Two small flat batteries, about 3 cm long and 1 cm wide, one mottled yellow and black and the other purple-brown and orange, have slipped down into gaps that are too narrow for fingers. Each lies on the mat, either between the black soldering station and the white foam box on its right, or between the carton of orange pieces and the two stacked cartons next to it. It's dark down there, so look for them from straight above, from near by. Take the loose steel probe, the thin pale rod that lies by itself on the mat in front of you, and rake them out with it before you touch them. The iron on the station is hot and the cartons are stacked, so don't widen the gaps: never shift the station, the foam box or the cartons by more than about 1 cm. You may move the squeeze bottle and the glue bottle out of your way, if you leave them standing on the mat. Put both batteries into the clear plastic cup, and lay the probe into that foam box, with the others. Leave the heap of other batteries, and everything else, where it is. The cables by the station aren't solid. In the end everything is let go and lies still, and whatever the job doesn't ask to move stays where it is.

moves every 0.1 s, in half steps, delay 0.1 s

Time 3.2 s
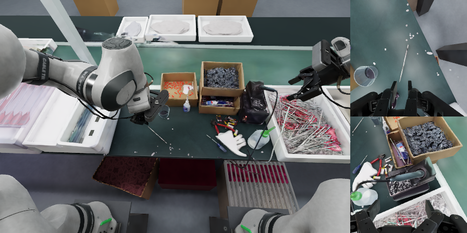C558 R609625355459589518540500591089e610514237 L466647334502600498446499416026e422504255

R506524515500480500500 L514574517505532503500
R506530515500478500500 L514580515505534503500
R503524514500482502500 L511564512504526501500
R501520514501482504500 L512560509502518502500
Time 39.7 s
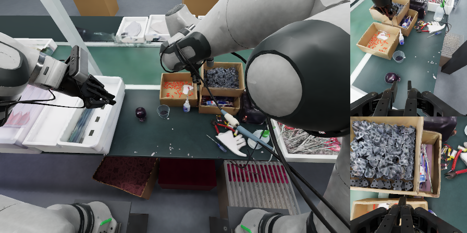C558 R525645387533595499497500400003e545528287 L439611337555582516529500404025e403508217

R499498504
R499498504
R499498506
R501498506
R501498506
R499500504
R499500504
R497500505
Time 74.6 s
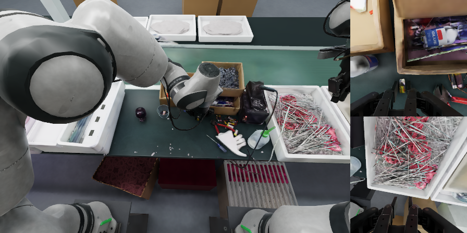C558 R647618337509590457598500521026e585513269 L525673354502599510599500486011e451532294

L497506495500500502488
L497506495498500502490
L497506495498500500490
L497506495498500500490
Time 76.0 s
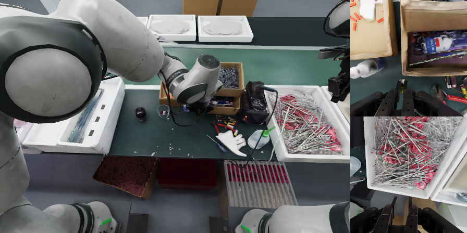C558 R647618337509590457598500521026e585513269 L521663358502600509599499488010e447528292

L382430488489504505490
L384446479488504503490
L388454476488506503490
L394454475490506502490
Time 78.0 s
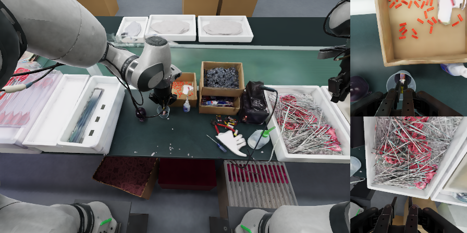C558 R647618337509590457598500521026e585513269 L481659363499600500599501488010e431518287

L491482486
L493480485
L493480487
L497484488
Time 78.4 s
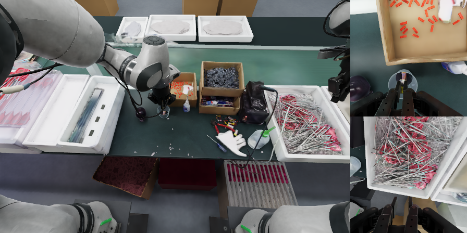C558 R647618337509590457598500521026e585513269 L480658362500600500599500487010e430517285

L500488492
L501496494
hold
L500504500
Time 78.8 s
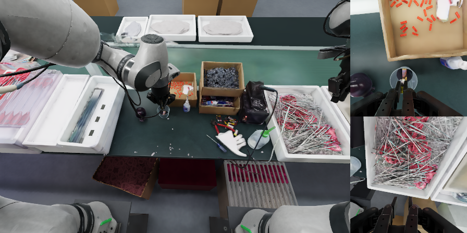C558 R647618337509590457598500521026e585513269 L480656361500600500599500486010e430516284

L500504502
L503504503
L503504503
L503504503
L503504503
L503504503
L503504503
L503520503
L503532503
L503540505
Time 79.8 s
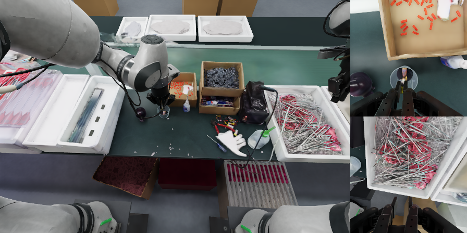C558 R647618337509590457598500521026e585513269 L479658360500600499599500486010e430517285

L504540509
L503536514
L502530516
L500526518
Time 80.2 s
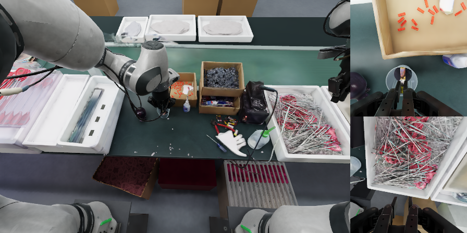C558 R647618337509590457598500521026e585513269 L480663359501600497599499486010e430518287

L498524519
L500524518505500503490
L500520516505500503490
L500516516505500503490
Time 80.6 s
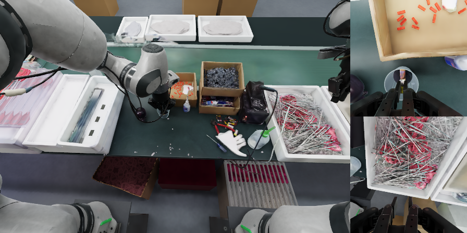C558 R647618337509590457598500521026e585513269 L480666359501600497599498486010e430520289

L500510516507500503490
L500506516507500503490
L500504516507500505490
L499504515505500505490
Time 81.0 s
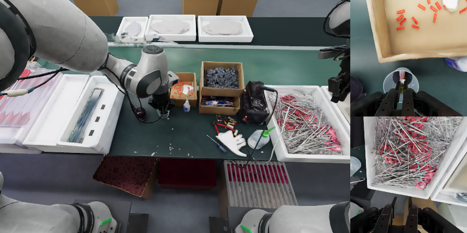C558 R647618337509590457598500521026e585513269 L480666360501600498599498486010e430520290

L501504512
L504504507
L501504504
L500502502
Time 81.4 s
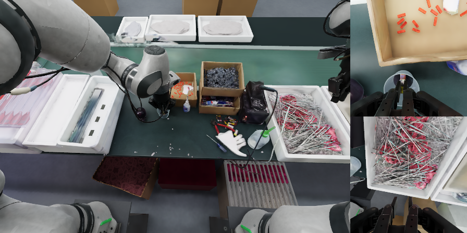C558 R647618337509590457598500521026e585513269 L480667361499600499599500486010e431521290

hold
hold
hold
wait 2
L500498498500500500514
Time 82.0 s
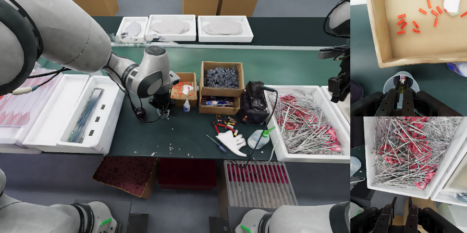C558 R647617337509590457598500521026e585513269 L480667361499600499599501486010e432521290

L500498498500500500506
L500498498500500500506
hold
hold
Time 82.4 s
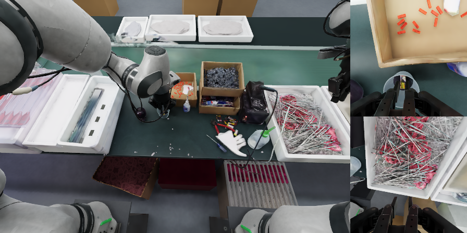C558 R647617337509590457598500521026e585513269 L480667361499600499599501486016e431521290

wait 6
L500456498
L500414498
L500374498
L496348493
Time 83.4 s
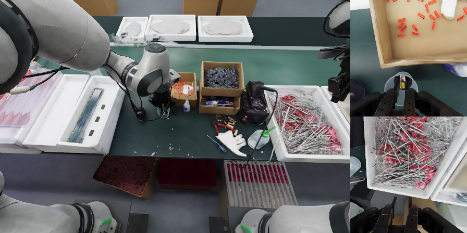C558 R647617337509590457598500521026e585513269 L481658363499600501599501487016e431517285

L491380488
L490424484
L490468482494504499500
L491496479491504498500
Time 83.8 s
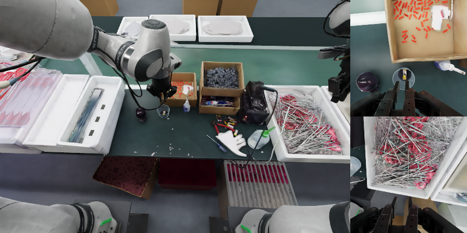C558 R647617337509590457598500521026e585513269 L481645364498600503599502488016e430513278

L493506479491504498500
L494506481491504498500
L495502487495502497500
L498498492
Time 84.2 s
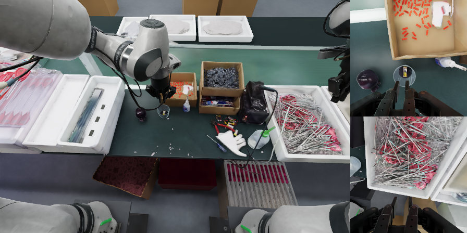C558 R647617337509590457598500521026e585513269 L480646362499600500599501487016e429512278

L499498496
L500496498
L500496500
L500496500
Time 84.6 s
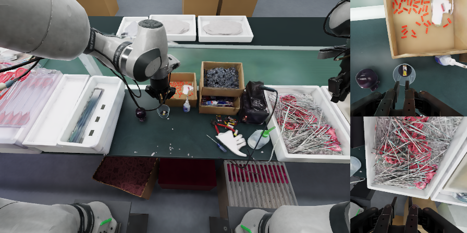C558 R647617337509590457598500521026e585513269 L480646361500600500599500486016e429512278

L500496500
L498496500
hold
hold
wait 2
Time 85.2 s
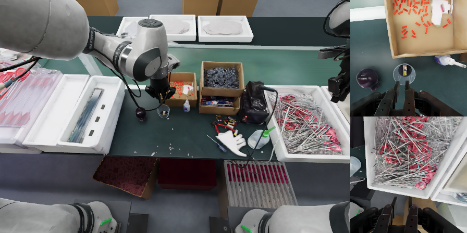C558 R647617337509590457598500521026e585513269 L480645361500600500599500486016e429512277

hold
hold
hold
hold
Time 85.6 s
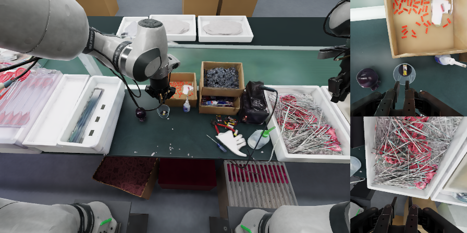C558 R647618337509590457598500521026e585513269 L480645361500600500599500486016e429512277

hold
hold
hold
hold
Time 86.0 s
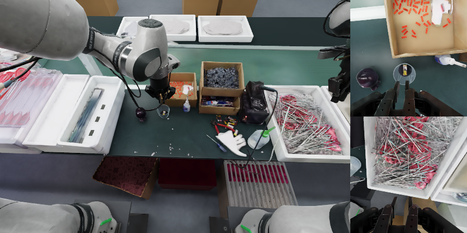C558 R647618337509590457598500521026e585513269 L480645361500600500599500486016e429512277

hold
hold
hold
hold
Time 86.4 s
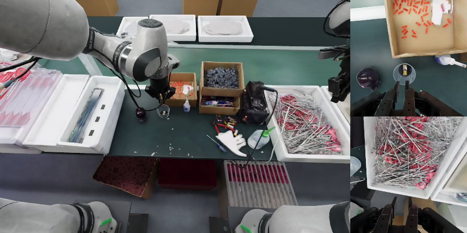C558 R647618337509590457598500521026e585513269 L480645361500600500599500486016e429512277

done
